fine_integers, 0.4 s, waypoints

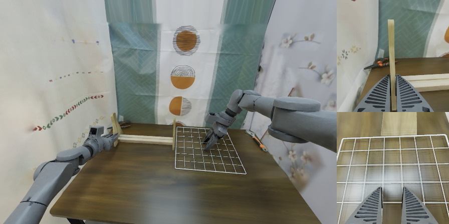R 488 -198 19, 0 39 -92, 100 -8 -3, 53. L 521 346 64, 92 -12 -37, -13 -99 -1, 13. Base. Camera -122 26 594, 87 0 -50, 1 -100 1
48767,-19829,1881,-20830,-19078,-3818,5290,52121,34554,6442,25425,-1713,17184,1335,0,0,0

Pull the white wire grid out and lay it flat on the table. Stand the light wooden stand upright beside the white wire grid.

48606,-19763,1958,-20846,-19007,-3864,7366,52172,34501,6458,25419,-1732,17167,4234,0,0,0
